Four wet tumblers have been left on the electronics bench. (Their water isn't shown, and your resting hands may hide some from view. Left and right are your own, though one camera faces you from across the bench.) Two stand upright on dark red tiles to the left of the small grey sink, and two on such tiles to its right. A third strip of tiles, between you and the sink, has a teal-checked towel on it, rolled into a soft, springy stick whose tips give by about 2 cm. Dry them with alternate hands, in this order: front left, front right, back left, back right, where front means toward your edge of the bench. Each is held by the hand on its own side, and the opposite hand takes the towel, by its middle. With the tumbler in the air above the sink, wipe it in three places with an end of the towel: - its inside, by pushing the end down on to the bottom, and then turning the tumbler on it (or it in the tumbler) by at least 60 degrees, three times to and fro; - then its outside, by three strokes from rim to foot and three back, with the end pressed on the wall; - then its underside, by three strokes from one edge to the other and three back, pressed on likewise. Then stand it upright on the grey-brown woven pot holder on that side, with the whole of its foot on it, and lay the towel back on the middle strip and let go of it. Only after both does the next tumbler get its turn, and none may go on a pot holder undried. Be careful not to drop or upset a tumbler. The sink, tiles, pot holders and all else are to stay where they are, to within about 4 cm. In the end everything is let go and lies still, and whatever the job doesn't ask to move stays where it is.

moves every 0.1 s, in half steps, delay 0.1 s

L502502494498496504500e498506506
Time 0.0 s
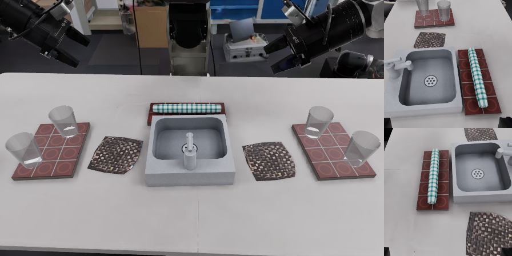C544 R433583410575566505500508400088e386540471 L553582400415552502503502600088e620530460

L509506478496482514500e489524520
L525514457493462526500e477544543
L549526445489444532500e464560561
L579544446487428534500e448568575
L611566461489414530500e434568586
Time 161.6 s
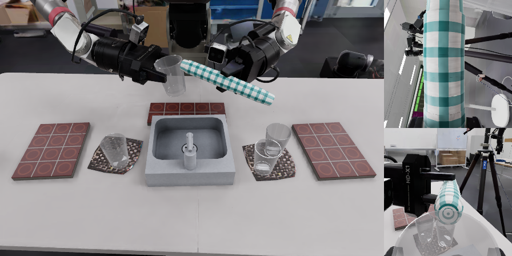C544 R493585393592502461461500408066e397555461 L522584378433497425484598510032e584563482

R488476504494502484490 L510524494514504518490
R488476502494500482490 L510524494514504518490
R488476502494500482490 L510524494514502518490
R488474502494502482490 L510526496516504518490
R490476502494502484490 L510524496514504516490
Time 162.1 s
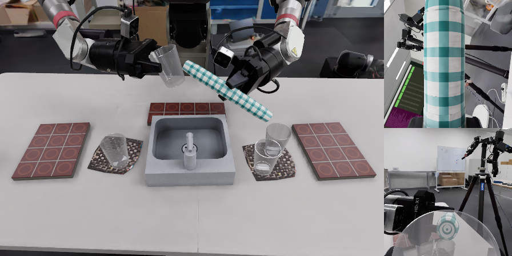C544 R490578395591485462461500408066e400558465 L525590377431496427469592524032e585564478

R492476502492500482490 L506524496516504518490
R492472500491500478490 L504526498519504524490
R494482498494502484490 L504518500512504516490
R500450496492502482490 L500484500514504516490
R502414496491500476490 L494452502521504523490
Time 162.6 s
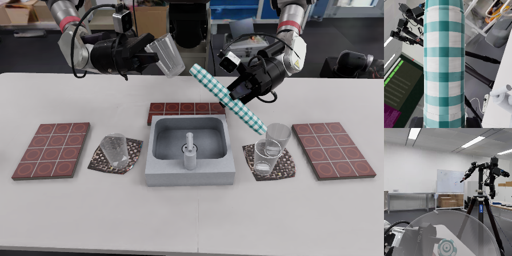C544 R489571395587468463461500408066e405561467 L526595376430495429456581539032e586564474

R512408494489500472490 L484446508523506527490
R518424490489500474490 L478456515523506525490
R514456492492500484490 L486476510512504514490
R504486498 L496492504
hold
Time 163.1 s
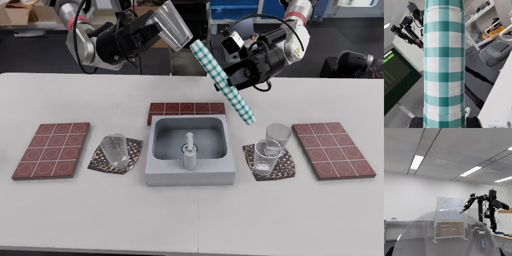C544 R492555393580450466461500408066e409564466 L523586378428494431444565552032e592561475

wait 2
R504502496 L496498502
R510506494 L492496504
R514510494 L490492504
R516514496 L490490504
R516500496 L488498504496500494490
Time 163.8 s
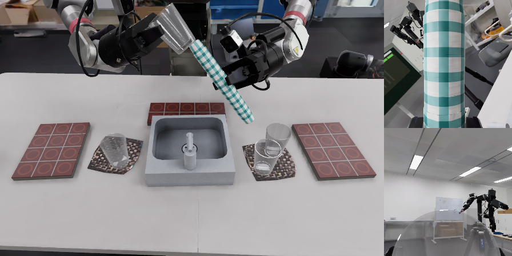C544 R494556392579450466461500408066e411566464 L521585379428494431444565552032e592561475

R518488496 L486506506492500486490
R520480493 L484510506489500476490
R522480493 L484510506487500470490
R516488496 L490504504492500482490
R498504504 L500494500502500510490
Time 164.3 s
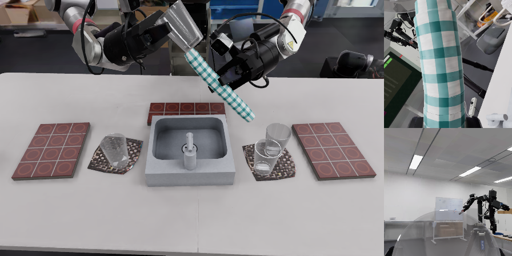C544 R498553390579450466460500408066e412566463 L519588380428501431456577547032e591561476

R486516508 L508486498511500528490
R486518506 L510490496509500522490
R484518504 L510488494509500522490
R482522506 L510484494511500530490
R486520504 L508486494509500522490
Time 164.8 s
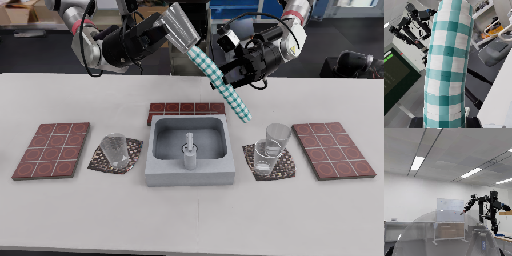C544 R495556392579449467461500408066e412566463 L520585379428493431443563553032e591561476

R500502498 L498500498498500494490
R512486494 L490508502487500474490
R512486494 L490506504489500478490
R514486496 L488508506489500478490
R520484493 L486510506487502472490
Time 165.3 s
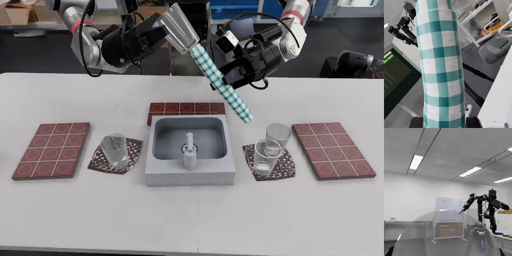C544 R496555391579450466460500408066e412566463 L520586379428497430448570550032e591561476

R518484496 L488506506489502478490
R500500502 L500494500500500506490
R486516508 L508486496511500526490
R486518506 L510490496511500522490
R484520504 L508486496509500522490
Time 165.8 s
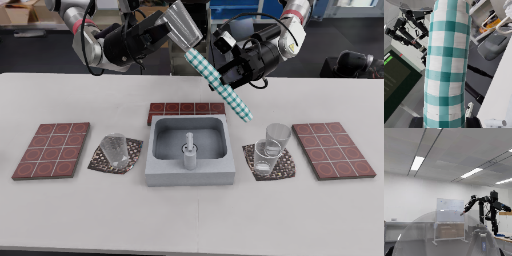C544 R497554391579449467461500408066e412566463 L519586380428497431449570550032e591561476

R482522506 L510482494511500530490
R486520504 L508486494509500524490
R500502498 L498500498496500494490
R512486494 L490510502487500474490
R512486496 L490506502489500478490
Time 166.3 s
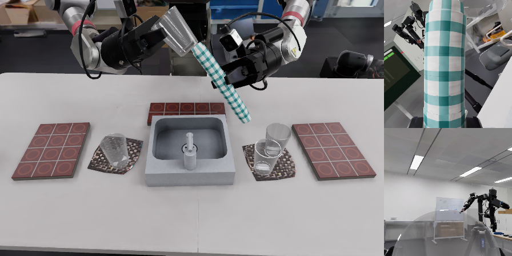C544 R495557392579450466461500408066e412566464 L521585379428493430443563552032e591561476

R514484496 L488506506489500478490
R520484493 L486510506487500472490
R516484496 L490506506491502478490
R500502502 L500494502502502506490
R486516508 L508486496509500526490
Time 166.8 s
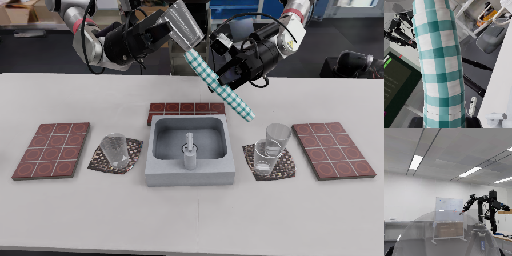C544 R498553391579449466461500408066e412567463 L519587380428501431456576548032e592561476

R486516506 L510490494509500522490
R486518504 L508488494509500522490
R482522506 L510484494511500530490
R486522504 L508486494509500524490
R488484502 L508478494502500508490
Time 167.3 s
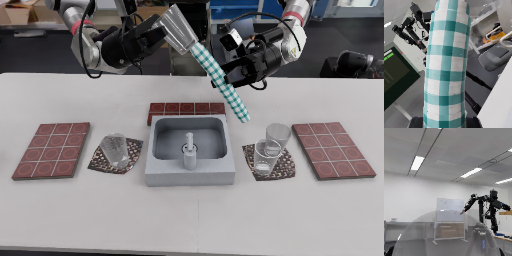C544 R495557392579449467461500408066e411566464 L521585379428491431440559554032e591561476

R486450504 L512466494
R482432506 L514458494
R484430506 L516458494
R490458504 L510474498
R496488502 L504492500
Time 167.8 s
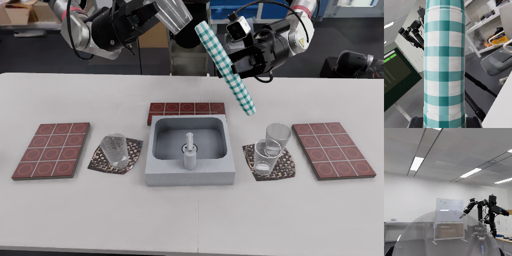C544 R492544394579449466461500408066e406562466 L524576377429490431439558554032e595559476

hold
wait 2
L496506502502498498490e498500504
L488528512508496494490e498498510
L479556529516494488490e498496518
L469582549523494479490e499492524
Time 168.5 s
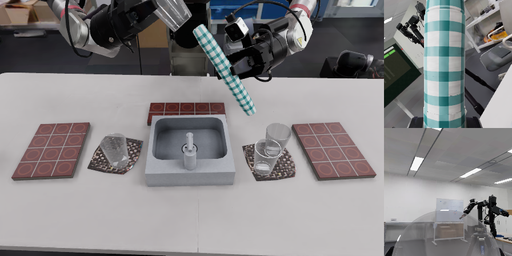C544 R491543394579450466461500408066e405562466 L523580379430495429440558555032e595558477

L460600573531498473490e499488530
L455608597535502469490e497486534
L453606619537508467490e497484536
L452598635539514469490e499484532
L456582639535520471490e499484530
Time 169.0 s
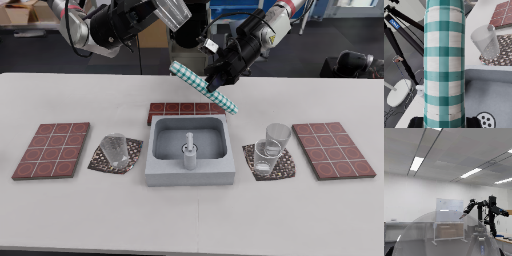C544 R491543394579450466461500408066e405562466 L511610406434539437459552575032e594555485

L461562631531520477490e497486528
L471540607526516485490e499488522
L482518567514512490490e500492512
L493506526504506496490e500496506
L498500506
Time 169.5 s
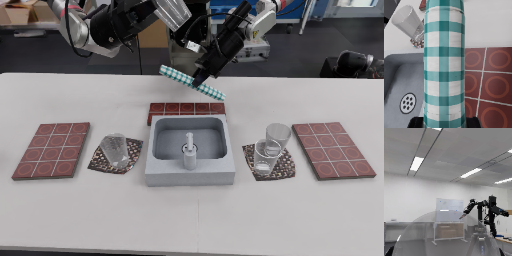C544 R491543394579450466461500408066e405561466 L505619428433558454476542587032e594552490

hold
hold
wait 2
R484542486508506512490e490490510
R431644462527522539490e469470533
R353754456548540569490e447444553
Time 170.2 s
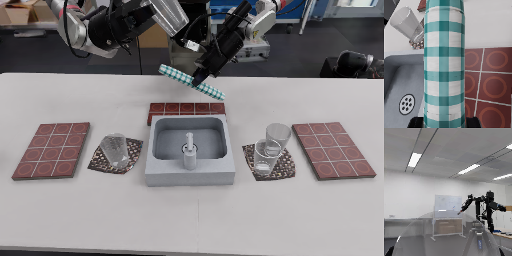C544 R486556390582462457455502411066e402558469 L505619428433558454477542587032e594552490

R389676479533528547490e465460537
R358672508533526551490e467454537
R305696529540530563490e461442539
R315670539538526557490e467446533
R427560522515508522490e488478512
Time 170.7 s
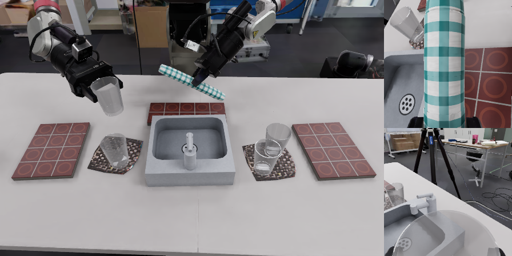C544 R448603390572520434432501427066e393547478 L505619428433558454477542587032e594552490

R486510504
hold
hold
hold
R502510496 L496510500510502492490
R504520494 L490520500520504481490
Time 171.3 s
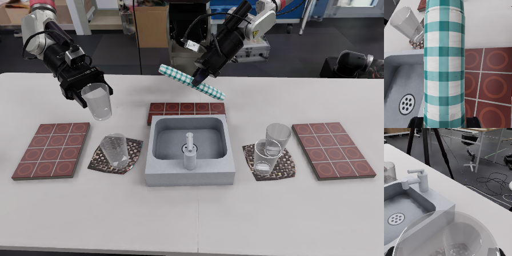C544 R442608392569526433430500428066e393546479 L506621429435562456478540589032e593553489

R508526494 L484516496520506481490
R508528494 L484516496518506484490
R506526494 L486518498518506482490
R506526494 L486516498520506481490
R506526496 L488516498520506483490
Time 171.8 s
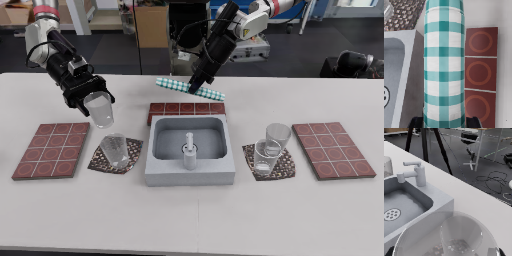C544 R442614390569526433430500428066e395550476 L503626429445578471488527595032e589560482

R508526496 L488518496518506484490
R506526496 L492522498518504482490
R506526496 L492522498518504482490
R506528498 L492522498518506484490
R506528498 L492522498518506484490
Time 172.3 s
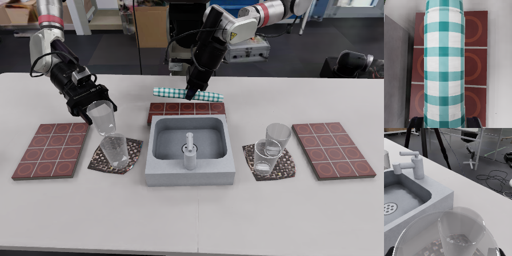C544 R443620389569526433430500428066e398555473 L501632429458590488496512599032e581567472

R506526498 L496522498516504484490
R506526498 L496520498516504484490
R506526498 L496522498508502492490
R504526498 L496522496
R504526498 L500524500e504500482
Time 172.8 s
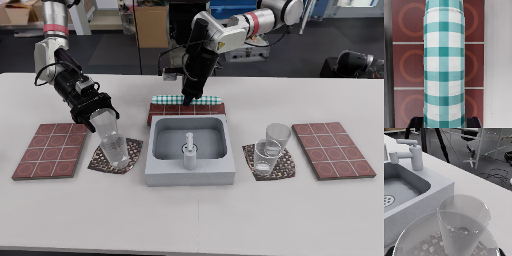C544 R443627389569526433430500428066e403559469 L500638429468595499500500600032e573571464

R506528498 L498524500e503500480
R506528498 L500524498
R504526500 L500522500
R504522500 L500516500
R504516500 L500512500
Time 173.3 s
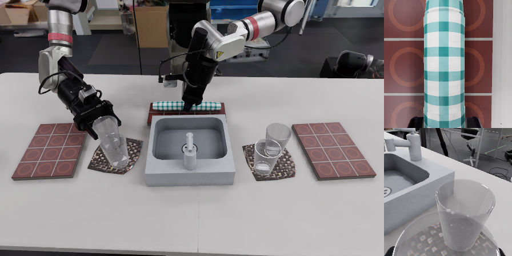C544 R443634389569526433430500428066e407563465 L500644429469595499500500600032e574572462

R506508500500500500522 L500508500500502500532
R504502500500500500522 L498502500500502500532e502500488
R504500500500500500519 L500500500502500498526
L500500500500500498507
hold
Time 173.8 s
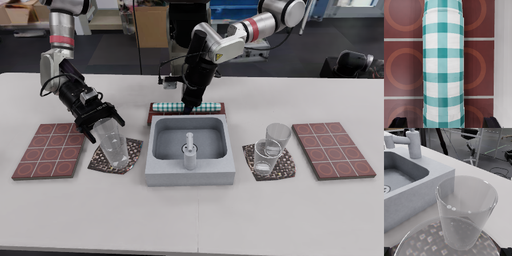C544 R444635388569526433430500428087e408564464 L500645429469595500500500600061e574572460

hold
hold
R496486506 L502484500
R492470510 L502468500
R484448514 L498446498
R480432515 L500432498
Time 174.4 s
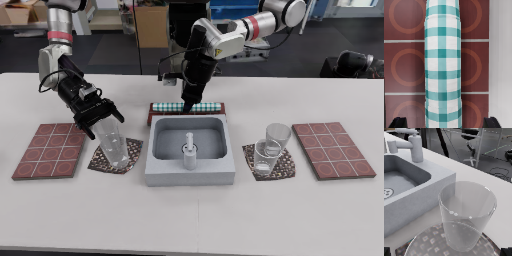C544 R443629390569526433430500428087e404560469 L500639429470595500500500600061e576571461

R480428517 L516428490500500512527
R482432514 L534430481501500522527
R480436519 L561434468499498528515
R475436523 L571434462497498534500
R475442523 L577442462499498534500e618420497
